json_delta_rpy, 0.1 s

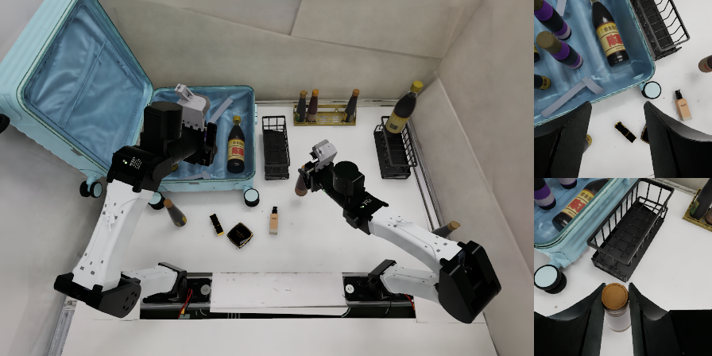R 318 -85 196, 81 54 -25, 55 -83 -1, 23. L 298 188 345, 76 -30 -57, -37 -93 0, 55. Camera -151 26 953, 50 0 -87, -1 -100 -1

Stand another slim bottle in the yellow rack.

{"right": {"position": {"x": 20.3, "y": -8.8, "z": 6.9}, "rotation": {"roll": 0.1, "pitch": -0.1, "yaw": -1.7}, "grip": 0.00}}
